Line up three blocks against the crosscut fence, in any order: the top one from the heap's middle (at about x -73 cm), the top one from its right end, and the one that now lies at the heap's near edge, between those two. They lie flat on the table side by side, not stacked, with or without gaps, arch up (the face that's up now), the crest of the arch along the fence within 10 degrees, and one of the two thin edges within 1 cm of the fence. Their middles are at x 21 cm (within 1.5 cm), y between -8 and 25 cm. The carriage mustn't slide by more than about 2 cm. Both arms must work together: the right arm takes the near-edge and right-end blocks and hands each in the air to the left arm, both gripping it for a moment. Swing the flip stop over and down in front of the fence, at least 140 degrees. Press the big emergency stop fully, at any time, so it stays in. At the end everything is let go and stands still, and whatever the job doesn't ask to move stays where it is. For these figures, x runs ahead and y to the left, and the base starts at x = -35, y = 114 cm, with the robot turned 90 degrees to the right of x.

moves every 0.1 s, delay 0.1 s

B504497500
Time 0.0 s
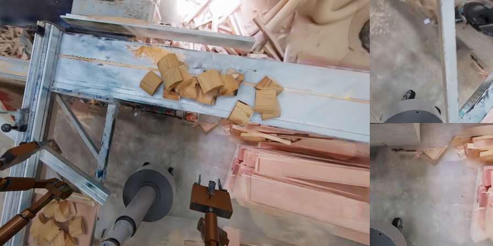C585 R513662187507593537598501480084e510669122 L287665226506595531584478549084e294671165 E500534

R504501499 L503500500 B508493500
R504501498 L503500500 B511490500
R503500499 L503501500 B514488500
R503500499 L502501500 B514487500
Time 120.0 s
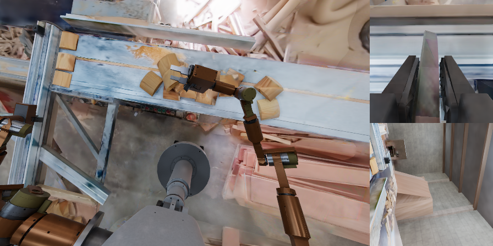C585 R473625304405480524520402500085e579658213 L261672264441580511481500402011e273617177 E512546

L498513501501500503500
L497513501500501503500
L497512501500501503500
L498507500501500502514
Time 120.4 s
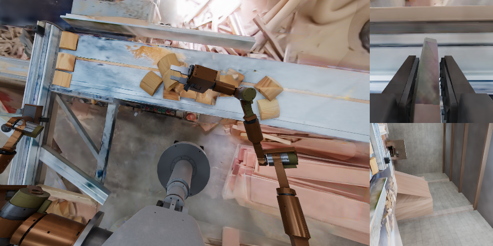C585 R473625304405480524520402500085e579658213 L260678264437577512481499402011e273619177 E512546

L500502500500500501506
L500500500500500500495
hold
hold
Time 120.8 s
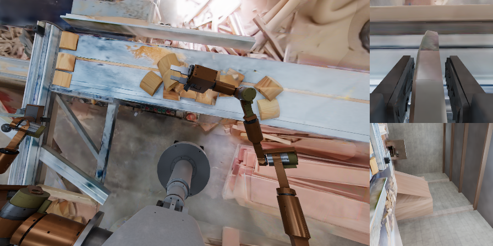C585 R473625304405480524520402500085e579658213 L260679264436576513480500402017e274620177 E512546

hold
hold
L500500500500500500533
L500500500500500500533
L500500500500500500514
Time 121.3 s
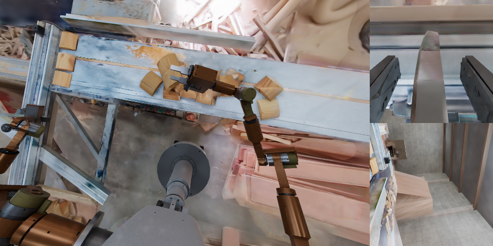C585 R473625304405480524520402500085e579658213 L260679264436576513480500402043e274620177 E512546

hold
hold
hold
L504495500500500500510
L508491499500500500510
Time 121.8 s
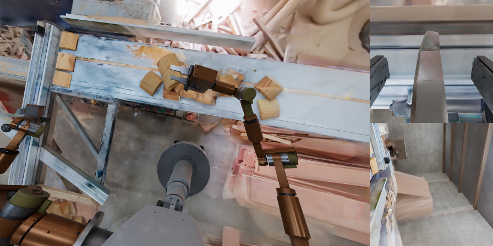C585 R473625304405480524520402500085e579658213 L260678264436576512481500402054e274620177 E512546

L508489498
L508489498
L509490499
L508491499
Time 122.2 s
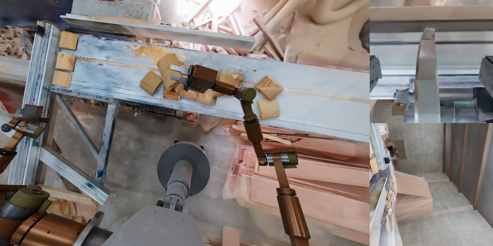C585 R473625304405480524520402500085e579658213 L263674263436576512481500402060e273618178 E512546

L506489499500500500524
L504487499500500500524
L503486499500500500505
L504487499
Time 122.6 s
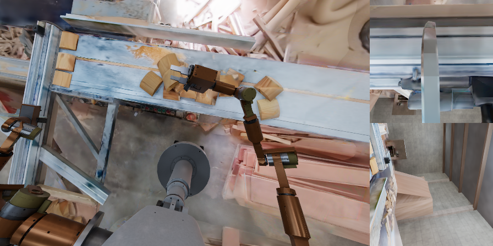C585 R473625304405480524520402500085e579658213 L266669263436576512481500402085e272617180 E512546

L504487500e499499503
L503488500
L502488500
L500487500
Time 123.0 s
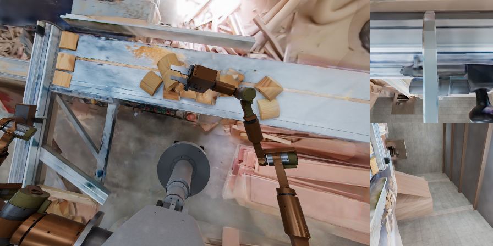C585 R473625304405480524520402500085e579658213 L267664263436576512481500402085e272615181 E512546

L500486500
L500486500
L500486500
L500486500
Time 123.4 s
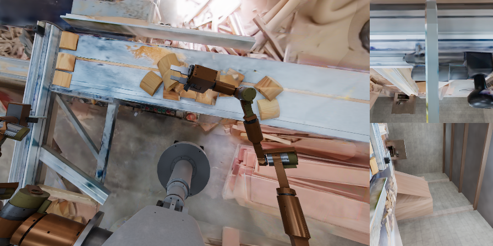C585 R473625304405480524520402500085e579658213 L268658263437576512481500402085e271613182 E512546

L500490500
L500496500
hold
hold
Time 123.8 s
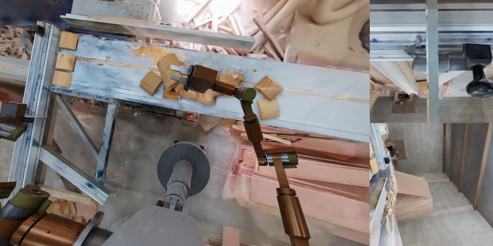C585 R473625304405480524520402500085e579658213 L268654263437576512481500402085e270611183 E512546

hold
hold
hold
hold
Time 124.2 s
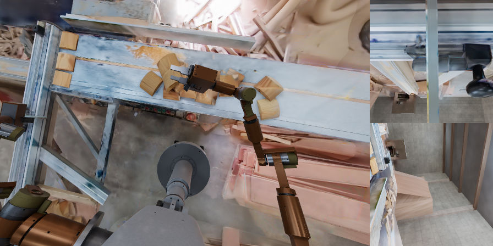C585 R473625304405480524520402500085e579658213 L268654263437576512481500402085e270611183 E512546

hold
hold
hold
hold
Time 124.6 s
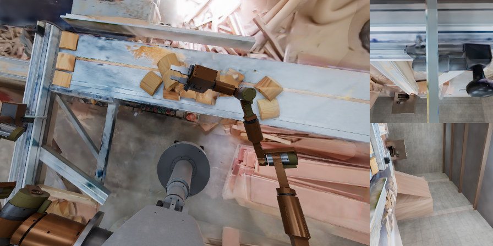C585 R473625304405480524520402500085e579658213 L268654263437576512481500402085e270611183 E512546

hold
hold
hold
hold
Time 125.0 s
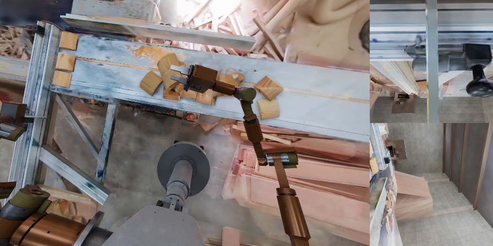C585 R473625304405480524520402500085e579658213 L268654263437576512481500402085e270611183 E512546

done
